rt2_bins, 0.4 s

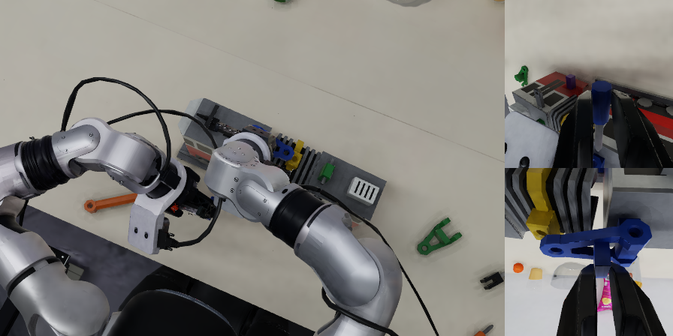R 333 37 176, 55 -6 -83, 3 100 -6, 10. L 205 73 164, -2 -50 -87, 3 87 -50, 13. Camera 105 -42 946, 23 10 -97, 40 -92 0

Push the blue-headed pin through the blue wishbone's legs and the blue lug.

0 128 128 128 128 128 128 255 127 127 127 120 129 131 255
